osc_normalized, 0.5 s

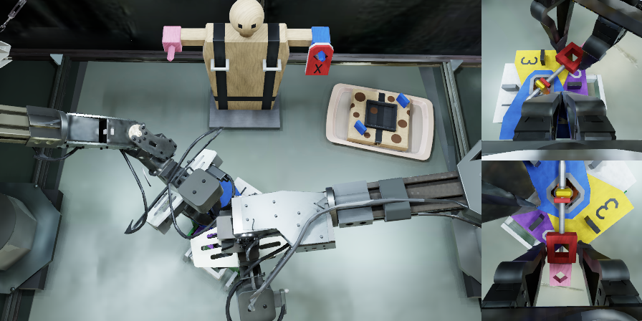R -36 23 104, -1 0 -100, 20 -98 0, 35. L 13 66 101, -41 -58 -71, -82 58 0, 0. Camera -176 27 808, 40 0 -92, 2 -100 0

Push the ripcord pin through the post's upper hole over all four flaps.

[-0.016, 0.003, 0.000, 0.004, 0.006, 0.005, 1.00, 0.009, 0.009, 0.015, 0.000, 0.000, 0.000, 1.00]
